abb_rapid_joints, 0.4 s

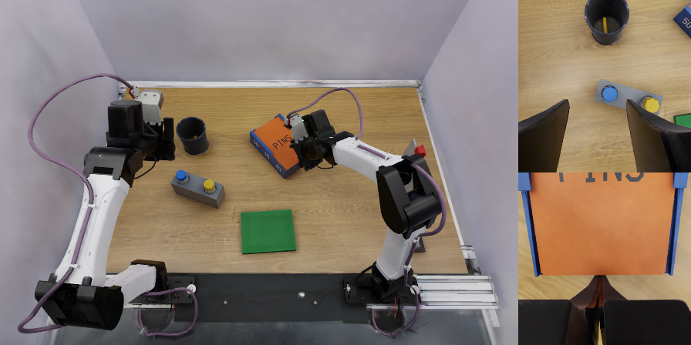R joints 25 106 69 -20 -7 -10, 379 -104 54, 44 35 -83, 61 -79 -1, 0. L joints -5 64 71 -45 0 -1, 309 276 263, 76 -7 -64, -9 -100 0, 59. Camera -172 17 979, 49 1 -87, 0 -100 -1
T_ROB_R: MoveAbsJ [25.5,105.6,69.1,-20.1,-6.5,-9.8], vmax, fine, tool0;
T_ROB_R: g_MoveTo 0.0;
T_ROB_L: MoveAbsJ [-5.2,64.5,70.5,-45.3,0.1,-0.6], vmax, fine, tool0;
T_ROB_L: g_MoveTo 59.4;

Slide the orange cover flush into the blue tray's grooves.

T_ROB_R: MoveAbsJ [23.7,95.7,67.3,-26.5,-7.2,-10.5], vmax, fine, tool0;
T_ROB_L: g_MoveTo 59.8;
